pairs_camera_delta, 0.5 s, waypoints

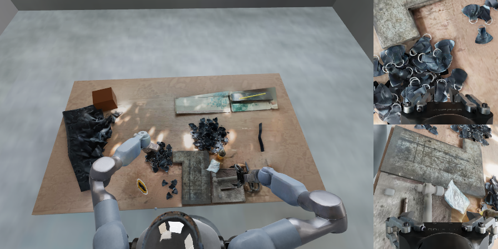R 288 342 1271, -49 21 84, -10 -98 18, 102. L -238 266 1407, 11 59 80, -36 77 -52, 29. Camera 1414, 0 -50 -87

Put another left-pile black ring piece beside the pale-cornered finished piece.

R: position x=+0 y=+0 z=+0 grip=+1 | L: position x=+4 y=+18 z=+22 rotation rx=-2.1 ry=-0.5 rz=+0.9 grip=+1
